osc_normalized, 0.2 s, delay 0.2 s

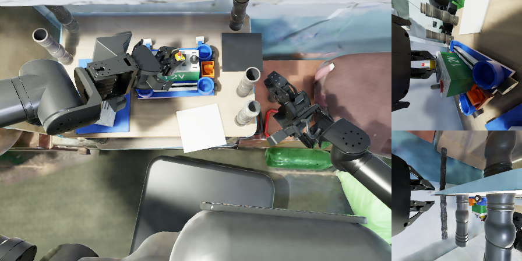R 450 -160 6, 76 65 0, 0 0 100, 28. L 448 119 125, 51 -67 -54, 79 61 1, 25. Camera 168 55 730, 16 1 -99, 5 -100 0

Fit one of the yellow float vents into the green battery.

[0.000, 0.000, 0.000, 0.000, 0.000, 0.000, 0.47, -0.002, -0.002, 0.003, -0.006, -0.008, 0.120, 0.73]
